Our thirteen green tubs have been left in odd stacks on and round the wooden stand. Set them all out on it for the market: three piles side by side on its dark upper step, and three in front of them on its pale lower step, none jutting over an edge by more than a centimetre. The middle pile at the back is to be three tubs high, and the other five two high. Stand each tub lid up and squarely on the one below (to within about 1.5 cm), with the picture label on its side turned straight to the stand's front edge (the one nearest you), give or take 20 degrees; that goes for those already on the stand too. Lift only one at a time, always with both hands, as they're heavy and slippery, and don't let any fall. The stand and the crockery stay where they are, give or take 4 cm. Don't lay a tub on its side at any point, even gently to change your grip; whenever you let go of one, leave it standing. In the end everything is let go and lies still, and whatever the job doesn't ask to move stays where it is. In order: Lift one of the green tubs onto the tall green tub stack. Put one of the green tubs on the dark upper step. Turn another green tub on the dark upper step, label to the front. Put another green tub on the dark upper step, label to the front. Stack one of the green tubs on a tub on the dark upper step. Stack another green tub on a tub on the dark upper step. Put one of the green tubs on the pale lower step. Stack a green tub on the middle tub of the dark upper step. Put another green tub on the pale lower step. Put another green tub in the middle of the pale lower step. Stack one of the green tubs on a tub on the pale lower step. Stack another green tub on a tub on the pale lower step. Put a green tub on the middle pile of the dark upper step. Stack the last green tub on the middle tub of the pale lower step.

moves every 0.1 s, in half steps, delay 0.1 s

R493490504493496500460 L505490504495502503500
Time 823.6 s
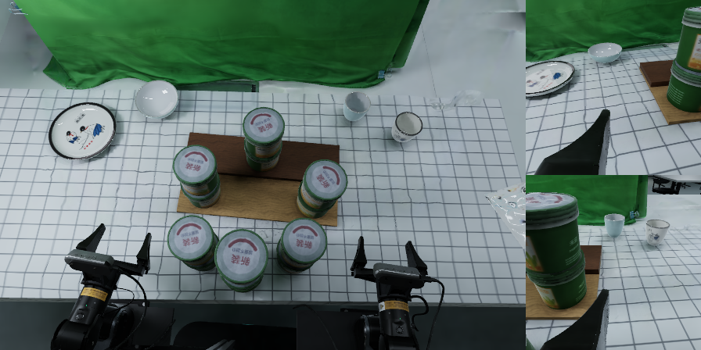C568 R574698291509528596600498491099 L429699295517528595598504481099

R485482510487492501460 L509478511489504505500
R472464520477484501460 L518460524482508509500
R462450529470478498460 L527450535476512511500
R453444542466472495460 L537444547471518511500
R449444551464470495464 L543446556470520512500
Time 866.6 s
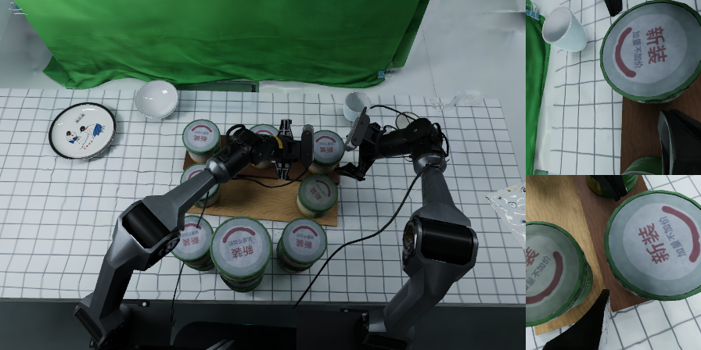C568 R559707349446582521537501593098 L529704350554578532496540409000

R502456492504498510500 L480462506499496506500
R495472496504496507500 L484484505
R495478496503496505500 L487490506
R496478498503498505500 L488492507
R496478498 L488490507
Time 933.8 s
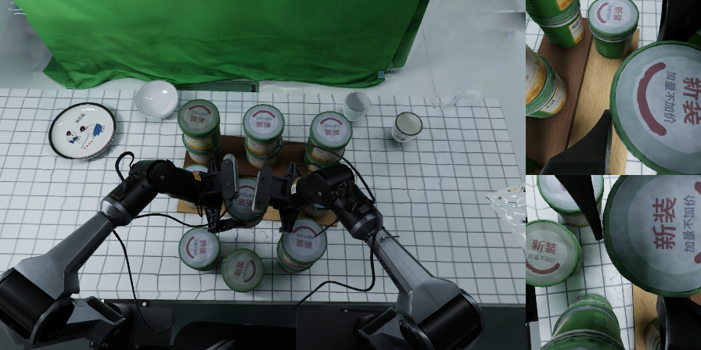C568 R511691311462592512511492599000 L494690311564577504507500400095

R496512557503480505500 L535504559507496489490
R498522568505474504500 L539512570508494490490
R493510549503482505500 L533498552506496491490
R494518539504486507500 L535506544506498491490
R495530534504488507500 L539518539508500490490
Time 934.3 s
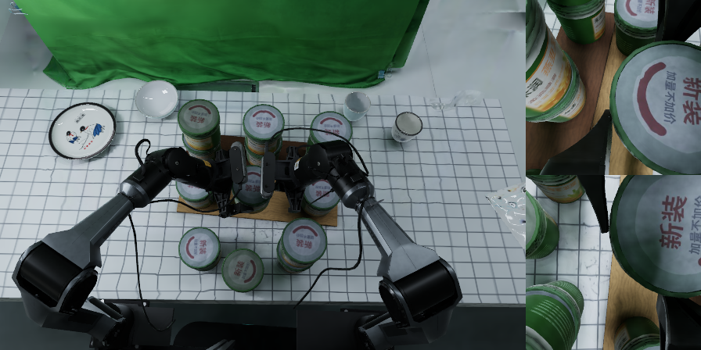C568 R514699322465593506497492600000 L497699321564577506510500401095

R493526530504488507500 L537516536508500490490
R488532522503494508500 L533520529508500490490
R483534511501496509500 L528522518506502491490
R479534504502498511500 L524522511506502491490
R477532501502500511500 L521520508505500492490
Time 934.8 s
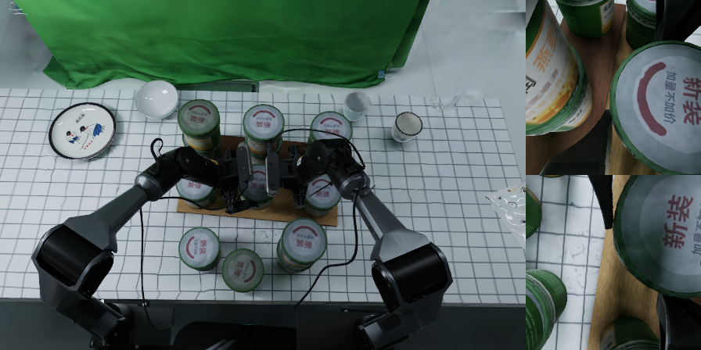C568 R517709326466594505492491599000 L500709325564576507509501400095

R475524502502500511500 L520512506505500492490
R475518502502500511500 L521508508505500492490
R478510500499500510500 L518502505503500493490
R482504497498502508500 L515500502501500494490
R486498497497502507500 L508500502501500497490
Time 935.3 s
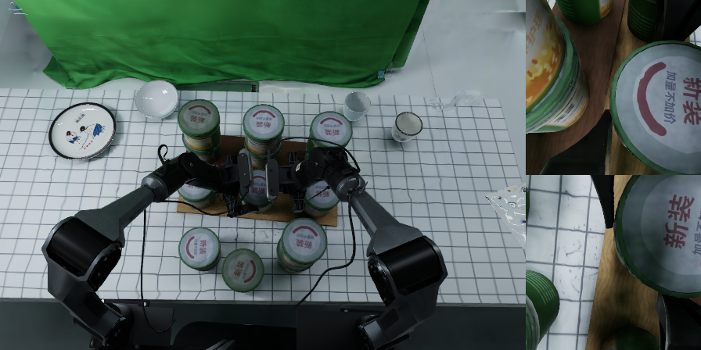C568 R517716327466594506492491599000 L500716325564576507510501400095

R493500497496502505500 L504506502500500500490
R501502497496502505500 L502506503500500500514
R509502499 L502506503
R515496498497502502500 L485498502499500503500
R521490499496502498500 L467488497
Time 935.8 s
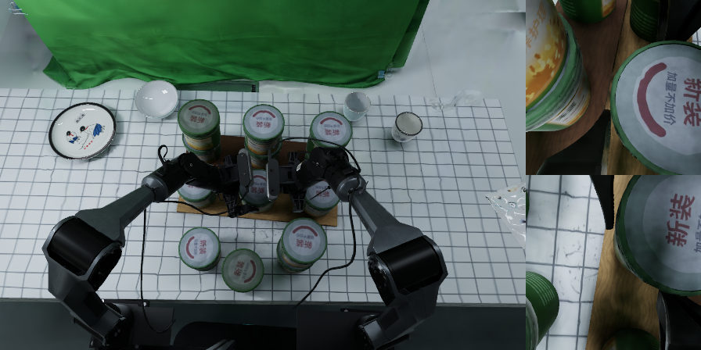C568 R517716327465593506492491599000 L500716326564576508510501401098

R519470497496502493500 L450472496498500508500
R515452498496502490500 L438454492497502514500
R515432498496502486500 L441440490496502517500
R514422496497500483500 L448432493496500519500
R510440494495500489500 L466450495497500514500
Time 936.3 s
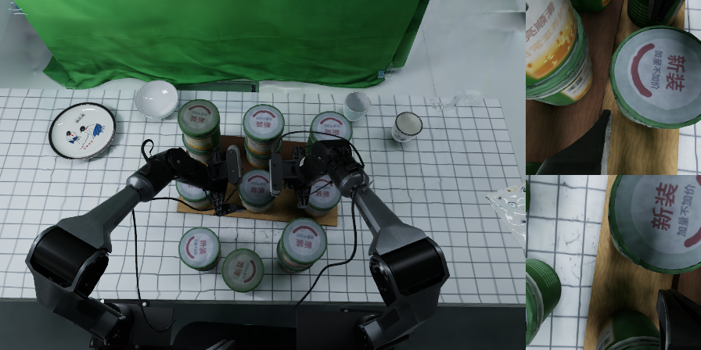C568 R521711328471596505493493599000 L491709325559580506510501400098

R506462491497500495500 L480472498498500508500
R502480492 L488488500
R500486493 L491492501
R498486494 L492492503
R498486494 L493492504
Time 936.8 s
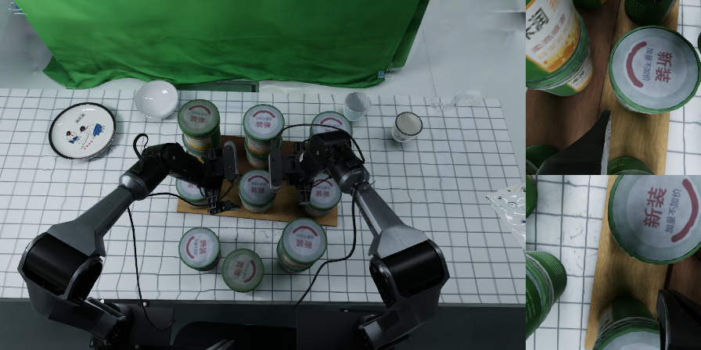C568 R522706328475597504493494600000 L489705324556583505509500400098

R500486496 L495492503
R498490497 L497494502
R499496498
hold
hold
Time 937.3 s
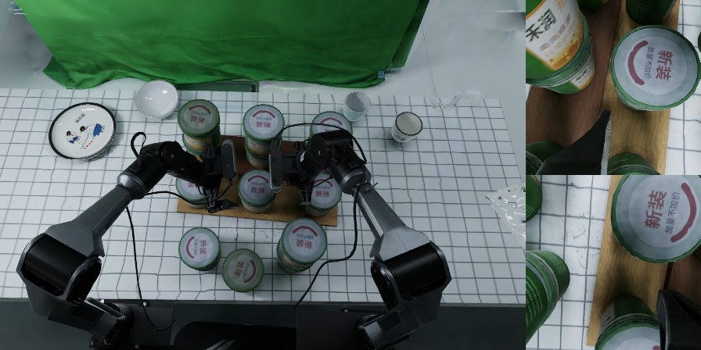C568 R522704327475597504492494600000 L488704324555583505509500400098

hold
R494494494498508501500 L500500496
R490488488497516502500 L499500491501502502500
R485478476494528502500 L498500485502506503500
R482472469493536500500 L495504477500510504500
R478468457494544499500 L493506467500514507500
R478468450495548496500 L493506459500518507500
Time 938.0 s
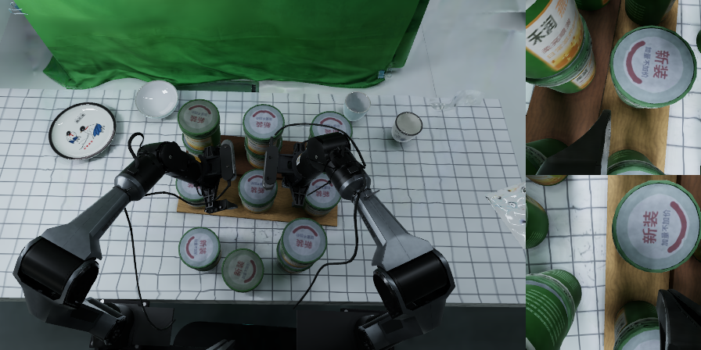C568 R517699323474596506511497599000 L487703323554584506507502400098

R474468441500548496500 L492506450500520507500
R473470434502544496500 L492508446500522507500
R482482450505532497500 L494508457500518507500
R483488447511526498500 L494508454499518506500
R478490443515522498500 L493508448497520507500
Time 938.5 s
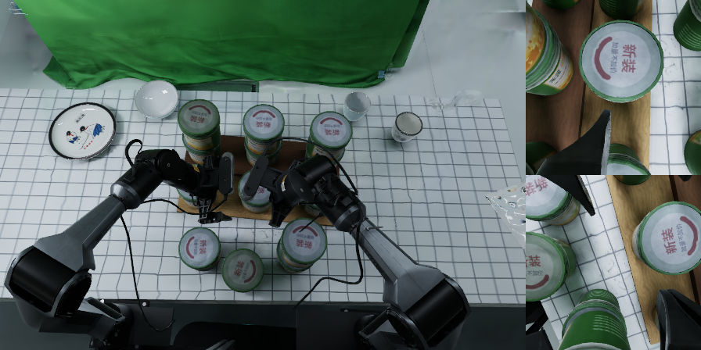C568 R512692310479597514537495593000 L485702316551586501497503400098

R477490448516518499500 L494508449497518507500
R473494446521514503500 L494510445495518508500
R473500439525510503500 L494510442494518506500
R475502445524508504500 L494510445494516506500
R478508443523506507500 L495510444494516506500
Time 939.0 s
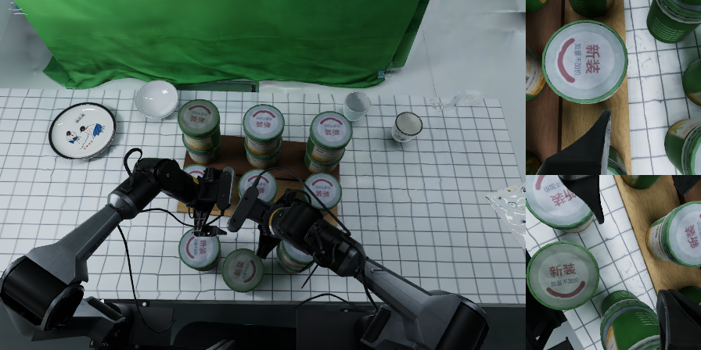C568 R506690296481594528545483588000 L484702306548587494487500401098

R480516439525504510500 L494510442494516506500
R483516447523502509500 L496510448494514506500
R485522446520502513500 L496512448494512506500
R487528442518502517500 L495512447494514506500
R491524452512502516500 L495512456493510504500
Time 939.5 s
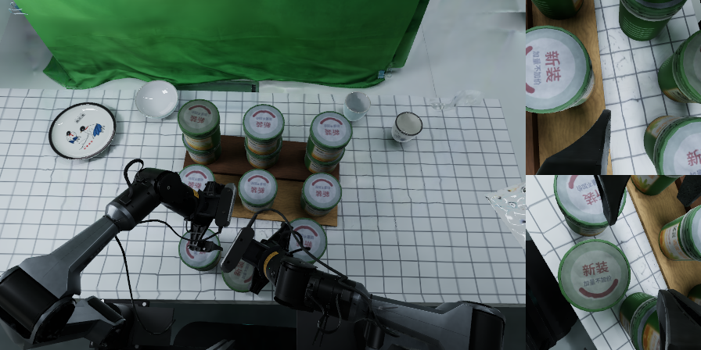C568 R504693284477588541547474584000 L484702298545588489479498402098

R492528450510502520500 L493514455495512503500
R492532443509502525500 L494516454496514505500
R494528457506500520500 L495514463498514504500
R495528456502502522500 L495514465500516504500
R495528456499500524500 L493514467502518503500
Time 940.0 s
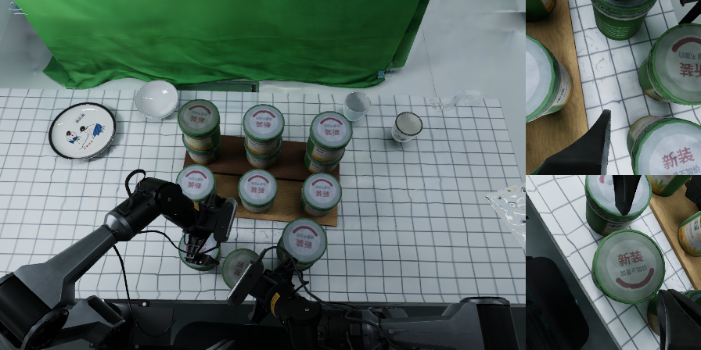C568 R503698273467582546553476581000 L483703291543589484473496404098

R497528457498500523500 L493514467502518503500
R497526462497500521500 L493516471502520503500
R497522466495498518500 L494514475504520502500
R498520471495498515500 L493514478504518502500
R498518478496496512500 L494514480504516502500
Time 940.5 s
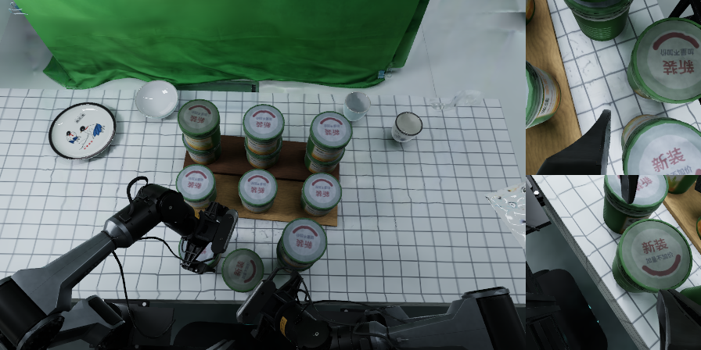C568 R504703264456578544558487581000 L482705287540590482463498407098

R497516481498496511500 L495514482502514503500
R497512488500496507500 L496512486501510502500
R499510487499496506500 L497510488501510502500
R499510487499496506500 L497510488503510501500
R500514486499496506500 L497512488503512501500
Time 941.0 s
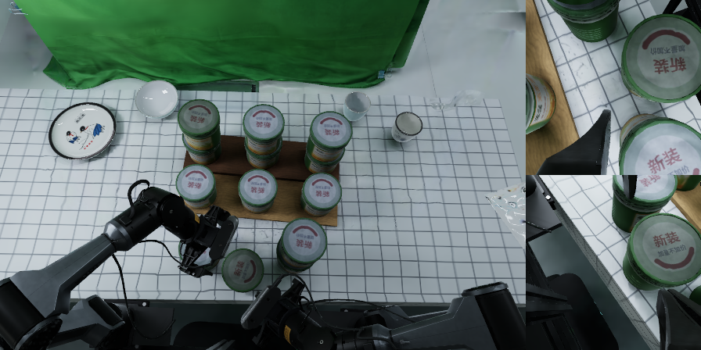C568 R504705261452576543559492580000 L481705285538590482458499409098

R500514486499496506500 L496512486503512501500
R501510490500494504500 L496510490503510501500
R498508494 L497510492501506502500
R498506497 L498508494
R498506497 L498508494
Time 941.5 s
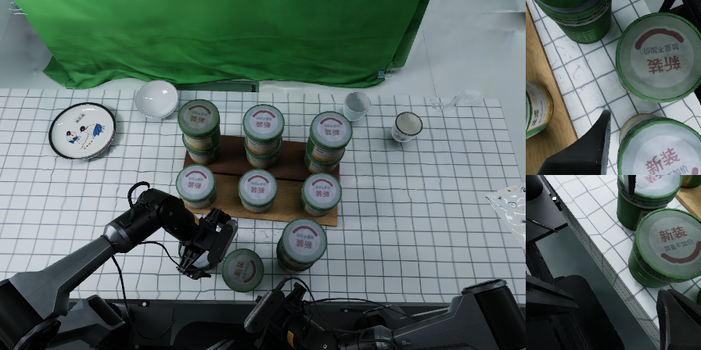C568 R504706260449575542559495581000 L481706284538591481455501411098

R499506498 L498508494
R499506498 L500508496
R499506498 L501506497
hold
hold
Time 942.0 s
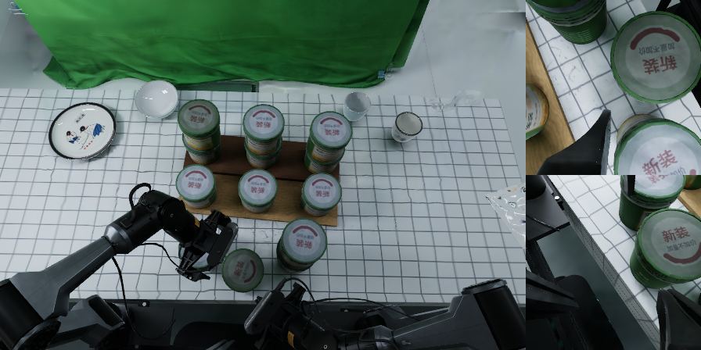C568 R504706259448575541557494582000 L481706283537591480453500412098

hold
hold
R499516503 L507516496
R496532505 L514532491499502498500
R494546506500498500500 L520544487
R495552508 L526548486
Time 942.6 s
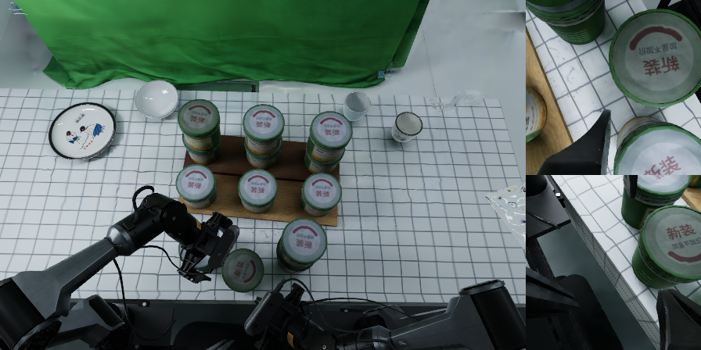C568 R503709259447575541556494583000 L482709282537591481452501412098

R495548508500498500500 L530540483497498495500
R495544510 L531534485
R494536513 L533526484
R494532513 L533522484
R494522513 L533520484
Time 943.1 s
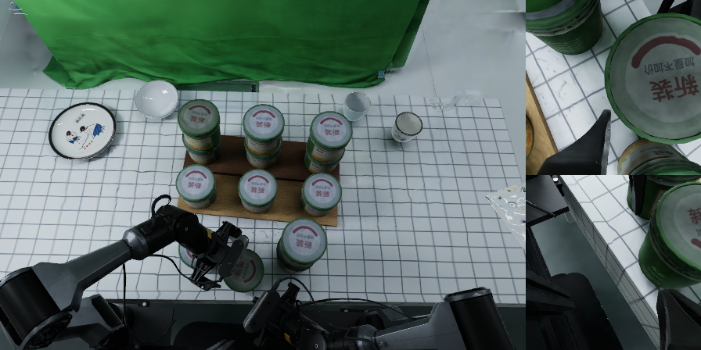C568 R502718260446575539554495584000 L488717279538590480451502413098

R495516515 L531518485494498499500
R496508517 L520512487493496500491
R497504518 L511506488493498500491
R497498521504504500500 L508500483493500500460
R497494521506506501500 L509498477491500501460
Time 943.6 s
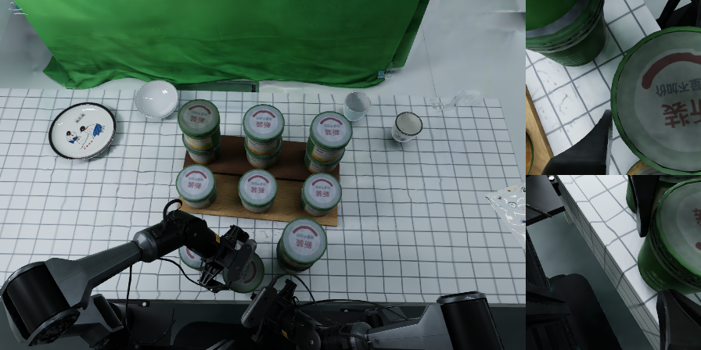C568 R501720262446575539554496584000 L491719278539590481451503413094

R495488518506506501500 L510494479492500498460
R494482516504506502500 L511490484493500497490
R495476515504506502500 L510480486493498497490
R497468514504506502500 L510470486493498497490
R500458512502506503500 L515460486493498497490
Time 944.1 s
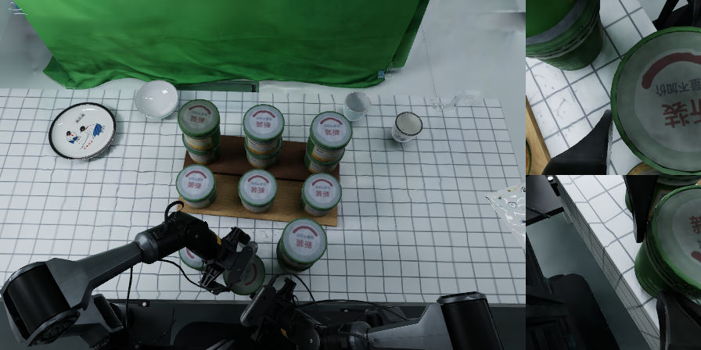C568 R501719262446575539553495584000 L491719277539590480451502413094

R504450510503506505500 L516448485495500496490
R506444510504506502500 L522434486496498493490
R510438512506506501500 L522428486497498492490
R511430514506504498500 L523418488497492492490
R511424514507500496500 L521412489497488492490
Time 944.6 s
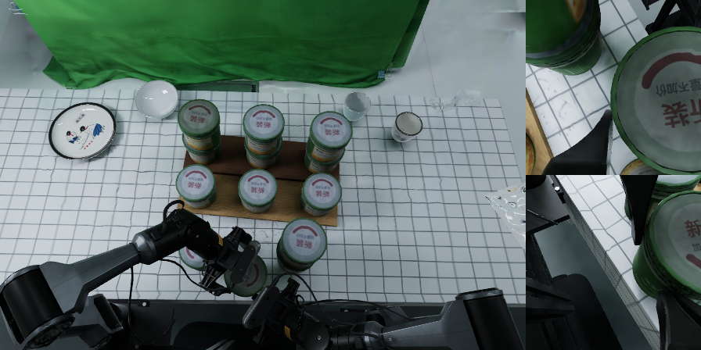C568 R502712261446575538553496585000 L492713276538590480452501412094

R510418520507496493500 L519406493497482492490
R508412523507492493500 L518402495496476490490
R506412532507488493500 L515402502496472490490
R505414537508486495500 L514404508497470488490
R501420542510484496500 L512410511497468488490
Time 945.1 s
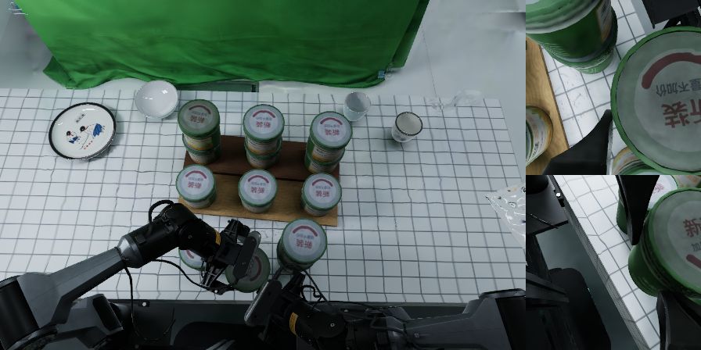C568 R505699264449578538548489587000 L493700277540590485464501407094

R495422544511482498500 L509416514497466488490
R489426550512480500500 L503420517497466488490
R485428555510480501500 L501424521497464488490
R480432558511478502500 L497426525499464487490
R474434559512478504500 L494430528499464487490
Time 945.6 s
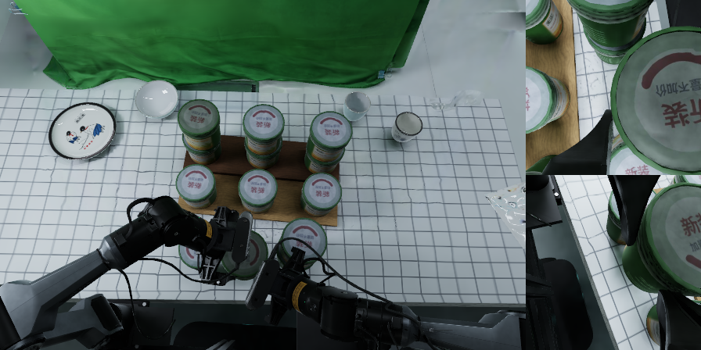C568 R505690273450580534536484592000 L491690283543590495487501401094

R469440563513476506500 L489436531500462488490
R466442566513476506500 L488438534501460487490
R462444571514474508500 L485440540501458487490
R460446575514474508500 L484440546503456486490
R455448578515472509500 L483442551503454486490
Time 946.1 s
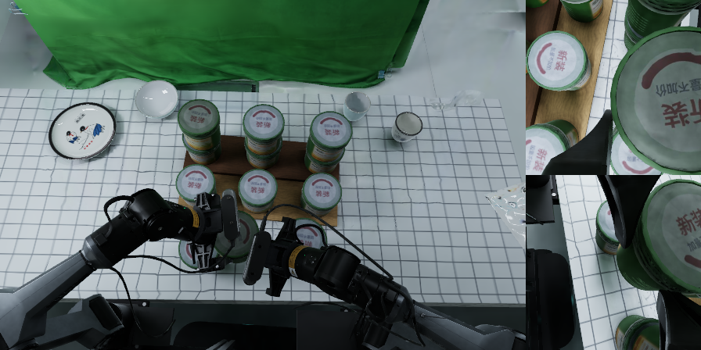C568 R502684284448581528520479596000 L486685290542590506514500401094

R452450580514470510500 L482442554505452485490
R450452582515470512500 L480444558505450485490
R447452581514468515500 L480444562506448484490
R444454580514468515500 L480446565506448484490
R442454580512468516500 L478446566509448485490
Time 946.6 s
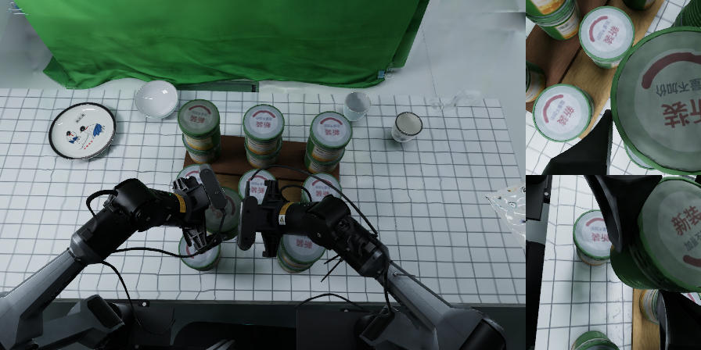C568 R495680302443579520498474596000 L478681301537591520548500412094

R439456576512468519500 L477448569509448485490
R437460573510468520500 L478452571509448485490
R435464570510468520500 L479458572509448485490
R435468565510468520500 L479462575511450484490
R434474563509468522500 L480468577512450485490
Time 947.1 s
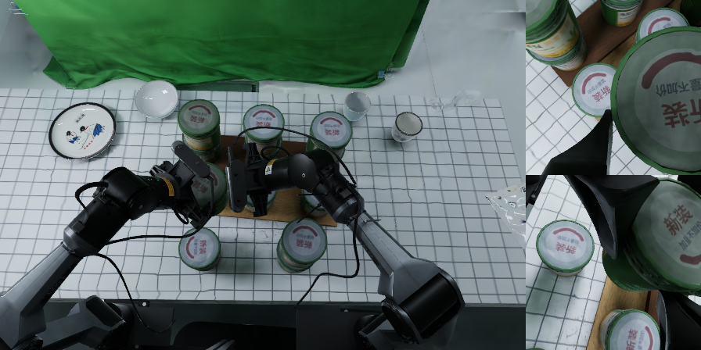C568 R486678317435575513481468593000 L470679311528591531573500432094

R433478562508468523500 L480472581514450484490
R436488552507472522500 L484482579515454486490
R440496543506476520500 L486490575515458486490
R453508523504484514500 L496502562518470487490
R463518509502488511500 L505512549518480487490
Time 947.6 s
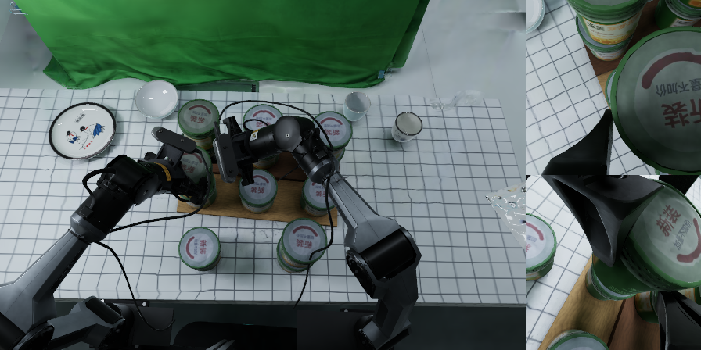C568 R476683333428569505469461587000 L462683322516591538592501460094

R473522496499492510500 L513512539518490487490
R476520489499494510500 L516508537518494487490
R479514485498496511500 L518502536518498487490
R479510485498496511500 L518498536518498487490
R481504486496496509500 L515492531515498490490
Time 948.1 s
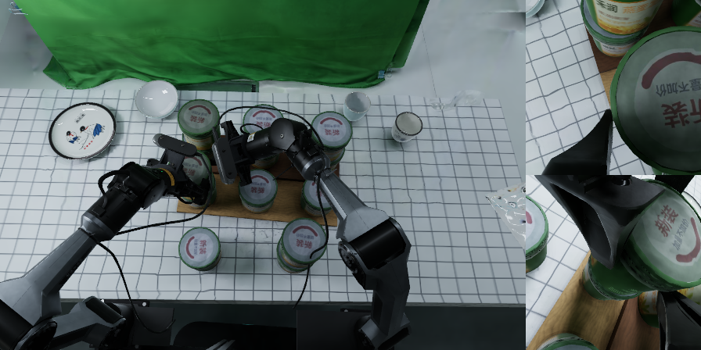C568 R475692335428569505468460586000 L462693323516591539593500463094

R484500486495496508500 L513490527512498493490
R492504491495498503500 L507498519507496496490
R498510497 L500506514503496498490
R506510501495500503500 L500506514503496498514
R511508507 L499506513503496498506
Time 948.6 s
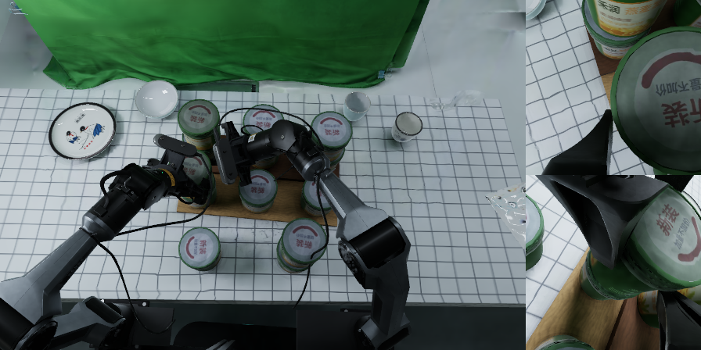C568 R476693335427568505469460586000 L462693324516590540593500463094

R515496509 L495498496503496498505
R519484512497500502500 L489488479
R517464508 L481468462
R512444504498500501500 L476450451
R512430504 L477438453503496498500
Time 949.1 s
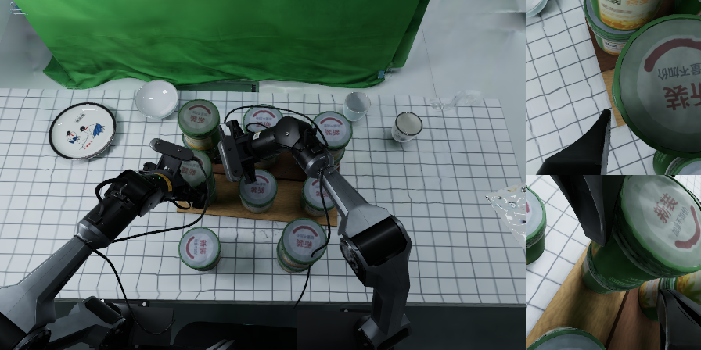C568 R478692336427569504468461586000 L460691320516590541593500463098

R514420503497500499500 L480432458505496497500
R511438502 L488448477505496497500
R509462499 L493464493
R506484498 L497480499
R504488500 L498486501
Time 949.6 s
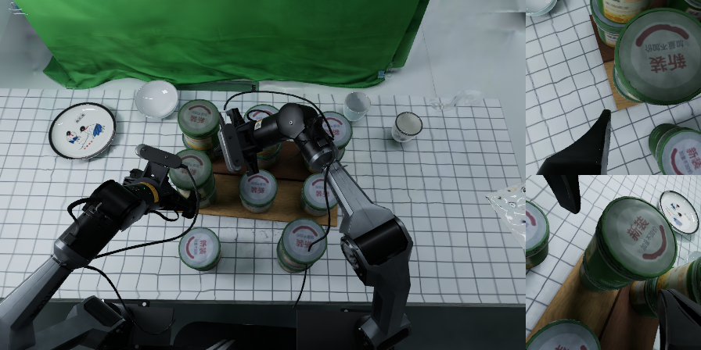C568 R479683337429570503467462587000 L458683314516589542593500464098

R503486501 L499486503
R504486502 L499486503
R503488501 L499488503
R500492500 L498492501
R499494498 L498496501
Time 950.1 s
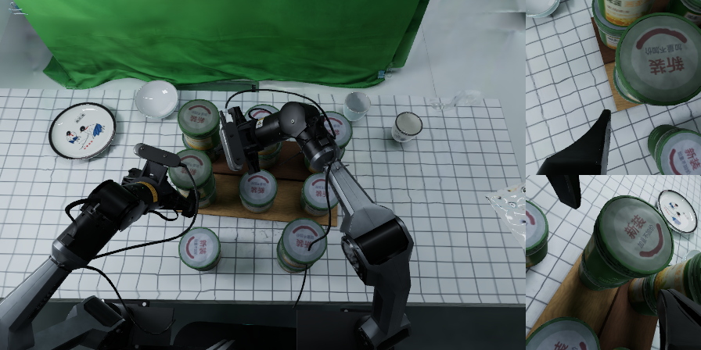C568 R480682338429570504468462587000 L458682314516589543594500465098

R497494499
R499496498
hold
hold
hold
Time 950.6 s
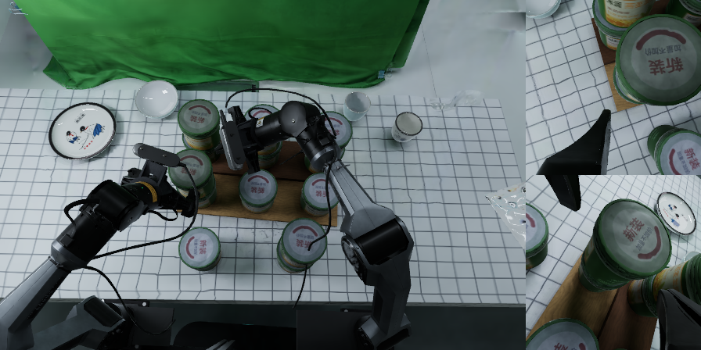C568 R480681337428569504468462587000 L458682314516588544594500465098

R507506489495502496540 L501506487499502503460
R512512478490506492540 L501514476500502507460
R523522457479510485540 L500528455500504512460
R529532441473512479540 L499540439501506516460
R531540429469514477540 L498548430503508517460
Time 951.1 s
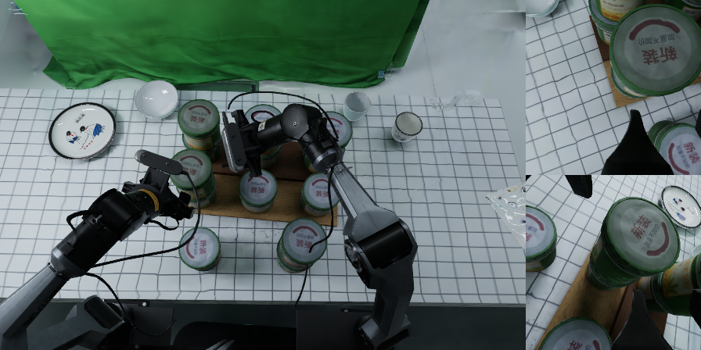C568 R483683333432573501472472592060 L458684309514589544592505462035

R528546421468514475538 L498550426505510516465
R521536437477510479521 L495540444503506512481
R514538437481504481507 L495540444504508510500
R510544430483500480500 L498544437504512507500
R507550422482498478500 L497550428504514507500
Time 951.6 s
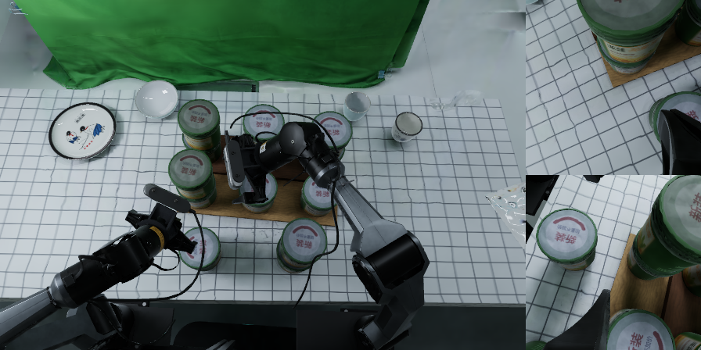C568 R487690320441581492476493597097 L459691295511588547588513455000

R500554422489492479500 L497552428504516502500
R492554424494484480500 L496550429504518500500
R489550431498482482500 L495548437503516498500
R491538449500484488500 L496538453502512499500
R490534461505484492500 L495532463501510497500
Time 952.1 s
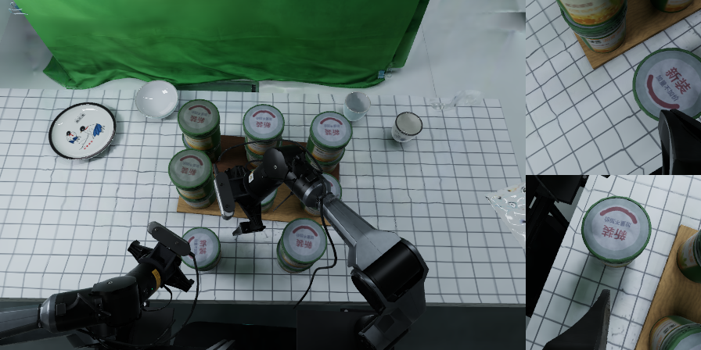C568 R486700304453586480467504594097 L459700281518586547582513445000

R486530471507484496500 L496528467501510497500
R485528472508484495500 L495526470499510498500
R487526475507484496500 L496524474500508500500
R490526480507486496500 L494520480500506500500
R494524487505488497500 L494518487
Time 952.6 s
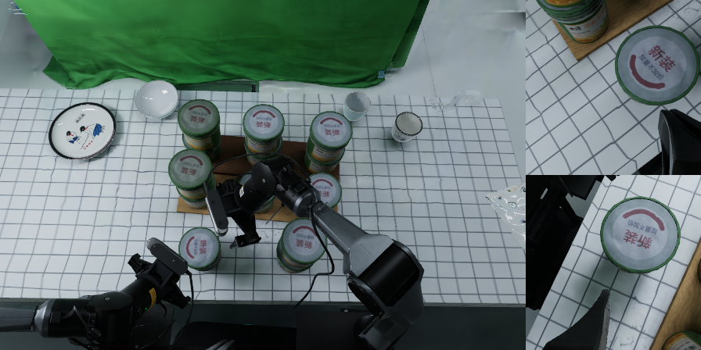C568 R483702299456587478460503591097 L459703275524586546579510439000

R494524490504488495500 L494516490500504500500
R494526490506488494500 L494516490
R493528488506488494500 L494516487500506500500
R490526488507488496500 L496516486500506500500
R493522493505490497500 L495514492
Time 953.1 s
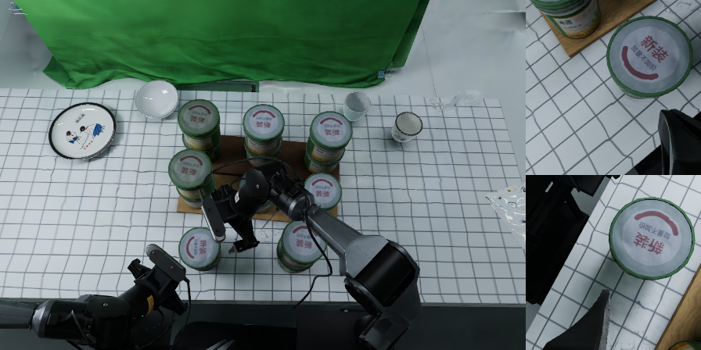C568 R482705296459588477454502589097 L459705273527585544577508437000

R497520495503492498500 L495512496
R500516500503496498500 L496510500
R500516500 L496508500
R500516500 L496508500
R501516497 L496508500
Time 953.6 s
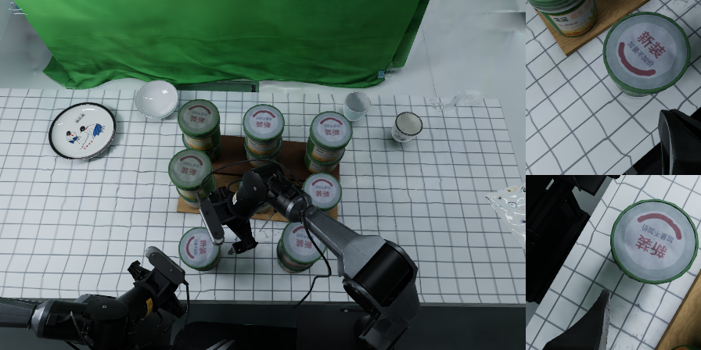C568 R481705296459588477453501588097 L459706272527585544577508437000

R501514497 L497506502
R502510499
R500504500
hold
hold
